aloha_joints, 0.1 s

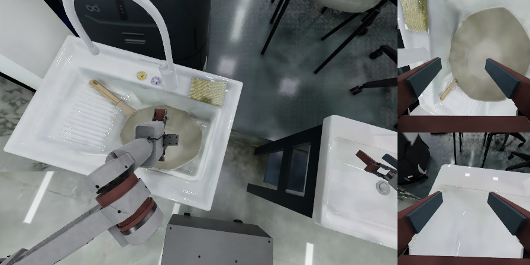R joints 110 -79 -88 -77 15 52 -6, 694 -385 216, 71 1 -70, 1 -100 -1, 78. L joints -115 -73 142 -90 -12 80 36, 672 284 231, 38 2 -93, -92 -5 -38, 78. Torso joints 644. Base. Camera 570 180 714, 23 0 -97, 13 -99 3
[-2.004, -1.273, 2.484, -1.577, -0.208, 1.388, 0.630, 0.99, 1.916, -1.377, -1.535, -1.342, 0.259, 0.907, -0.106, 1.00, 0.644, 0.000, 0.000, 0.000]

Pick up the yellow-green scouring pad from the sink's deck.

[-2.004, -1.273, 2.484, -1.577, -0.208, 1.387, 0.631, 0.99, 1.916, -1.377, -1.535, -1.342, 0.259, 0.907, -0.106, 1.00, 0.644, 0.010, 0.002, -0.010]
